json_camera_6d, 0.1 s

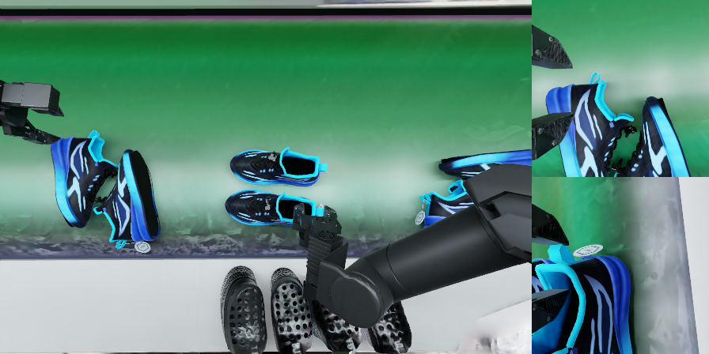R 116 84 741, 10 -24 97, -99 -9 8, 52. L -489 -119 676, 0 13 99, -5 99 -13, 53. Camera 850, 0 -13 -99
{"right": {"position": [0.116, 0.084, 0.741], "rotation": [-0.067, 0.966, 0.249, -0.993, -0.090, 0.080], "gripper": 0.052}, "left": {"position": [-0.489, -0.119, 0.676], "rotation": [0.999, 0.046, -0.004, -0.046, 0.990, -0.131], "gripper": 0.053}}

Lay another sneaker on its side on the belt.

{"right": {"position": [0.117, 0.084, 0.748], "rotation": [-0.064, 0.967, 0.248, -0.993, -0.087, 0.084], "gripper": 0.054}, "left": {"position": [-0.489, -0.118, 0.676], "rotation": [0.999, 0.046, -0.003, -0.046, 0.990, -0.131], "gripper": 0.054}}
